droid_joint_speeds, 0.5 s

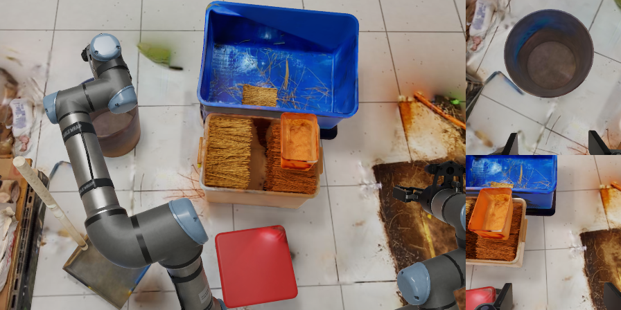R joints -73 -52 -111 -76 82 16, 373 -372 690, 52 1 -86, -2 -100 -2, 88. L joints -69 -120 -60 -80 96 -5, 736 483 546, 13 16 -98, 46 -88 -9, 70. Camera -3 185 1791, 39 -7 -92, -2 -100 6

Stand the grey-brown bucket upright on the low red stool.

[0.00, 0.00, 0.00, 0.00, 0.00, 0.00, 0.00, -0.11, -0.37, 0.09, 0.35, 0.00, 0.06, 0.20]
